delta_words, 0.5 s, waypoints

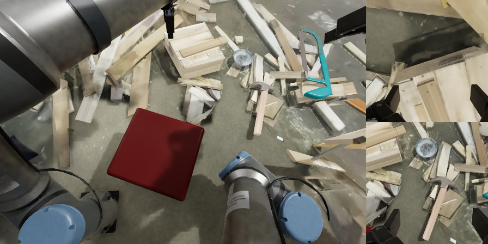R 359 228 279, -2 89 45, 100 0 3, 88. L -43 415 540, -1 100 5, -12 -5 99, 87. Camera 647, 2 94 34, 100 -2 0

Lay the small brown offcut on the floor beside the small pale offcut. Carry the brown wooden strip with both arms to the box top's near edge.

L right 80 down 96 away 21 tipnear 5 ccw 20 tipleft 2
